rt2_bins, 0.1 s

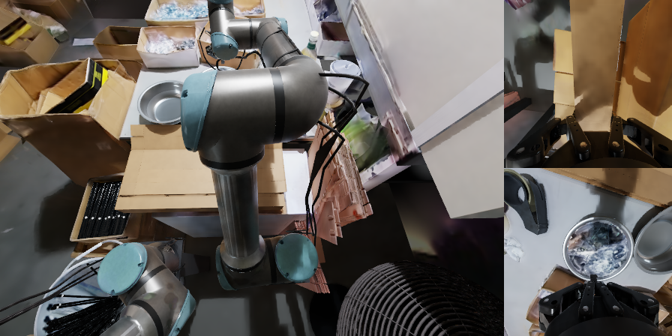R 776 -20 189, 36 8 -93, -22 98 0, 0. L -517 604 -11, 26 3 -97, -12 99 0, 60. Camera -8 -88 754, 43 -5 -90, -5 -100 3

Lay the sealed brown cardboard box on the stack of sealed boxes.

0 128 128 128 128 128 128 255 128 128 128 128 128 128 196
